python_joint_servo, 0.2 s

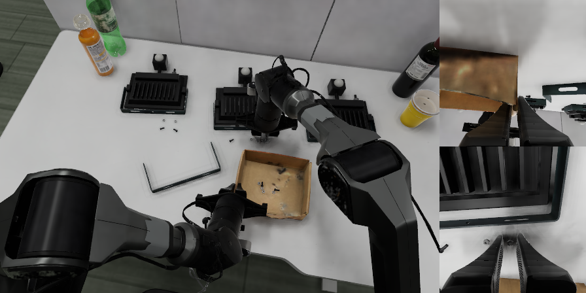R joints 33 139 -109 -2 66 26, 408 -63 17, 1 -1 -100, 10 -99 1, 15. L joints -76 118 -57 78 48 38, 240 -20 50, 73 -4 -68, -2 100 -8, 6. Camera 13 -28 705, 45 9 -89, 19 -98 0
right.servo_j([0.575, 2.431, -1.894, -0.044, 1.149, 0.447])
right.gripper.move(0.015)
left.servo_j([-1.327, 2.063, -0.991, 1.357, 0.839, 0.664])
left.gripper.move(0.006)

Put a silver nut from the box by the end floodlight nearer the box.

right.servo_j([0.576, 2.426, -1.888, -0.044, 1.150, 0.448])
right.gripper.move(0.014)
left.gripper.move(0.003)
